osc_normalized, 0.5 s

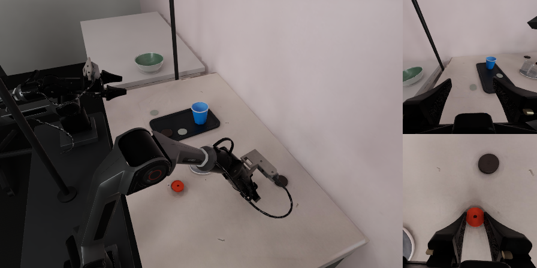R 464 -220 14, 47 8 -88, 16 -99 -1, 36. L 184 294 165, 97 0 -26, 0 -100 -1, 94. Camera 142 -600 702, 29 67 -69, 92 -39 0

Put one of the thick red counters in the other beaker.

[-0.066, 0.109, 0.497, 0.016, -0.056, 0.096, 0.53, 0.000, 0.000, 0.000, 0.000, 0.000, 0.000, -1.00]
